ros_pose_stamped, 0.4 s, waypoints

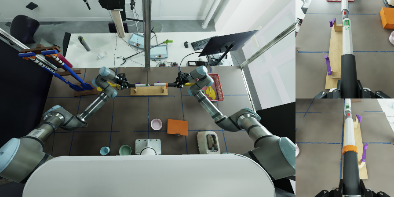R 644 -282 224, 0 53 -85, 100 -1 -1, 37. L 640 186 230, 0 -48 -88, -100 0 0, 37. Camera 152 -4 1276, 32 0 -95, -2 -100 -1
right_pose: {position: {x: 0.6438, y: -0.2817, z: 0.2235}, orientation: {x: -0.683, y: -0.675, z: -0.196, w: 0.198}}
right_gripper: {position: 0.0368}
left_pose: {position: {x: 0.6398, y: 0.1864, z: 0.2295}, orientation: {x: 0.686, y: -0.684, z: 0.174, w: 0.177}}
left_gripper: {position: 0.0370}

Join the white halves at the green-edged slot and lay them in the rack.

right_pose: {position: {x: 0.6470, y: -0.2810, z: 0.2313}, orientation: {x: -0.689, y: -0.675, z: -0.187, w: 0.186}}
right_gripper: {position: 0.0000}
left_pose: {position: {x: 0.6497, y: 0.1811, z: 0.2299}, orientation: {x: 0.685, y: -0.685, z: 0.175, w: 0.177}}
left_gripper: {position: 0.0001}
